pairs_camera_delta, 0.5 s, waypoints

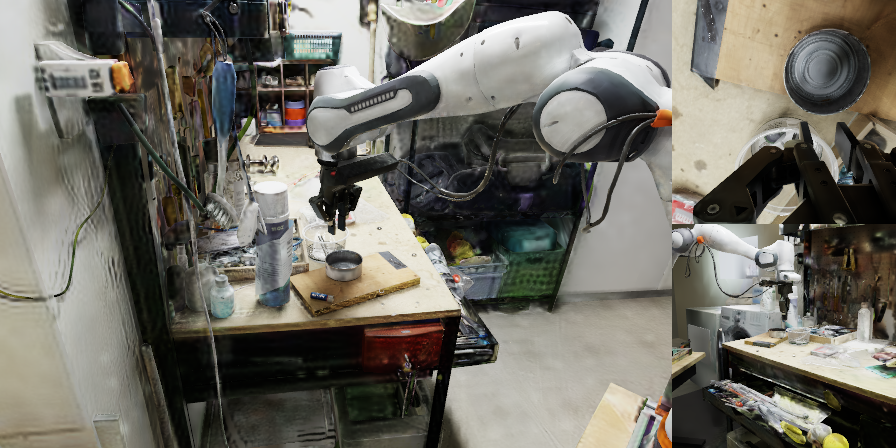R 2 7 1006, 1 89 46, -76 30 -57, 26. Camera 564, 1 -90 -44

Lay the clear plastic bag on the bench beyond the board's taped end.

position x=-27 y=-18 z=+47 rotation rx=-0.7 ry=+11.2 rz=+6.6 grip=-1
